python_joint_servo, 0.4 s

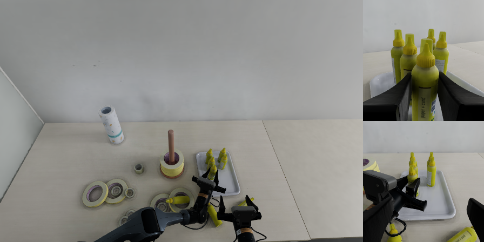R joints 0 1 2 5 19 -3, 181 -297 162, 96 -3 -27, -3 -100 0, 100. L joints -73 154 -106 -57 -59 35, 348 -246 72, 90 -43 -1, -43 -90 1, 32. Camera -92 -54 963, 66 -4 -75, -4 -100 2
right.servo_j([-0.008, 0.020, 0.032, 0.079, 0.332, -0.044])
right.gripper.move(0.100)
left.servo_j([-1.266, 2.683, -1.846, -0.998, -1.022, 0.615])
left.gripper.move(0.032)

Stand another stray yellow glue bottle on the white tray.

left.servo_j([-1.263, 2.695, -1.864, -1.005, -1.031, 0.613])
left.gripper.move(0.055)
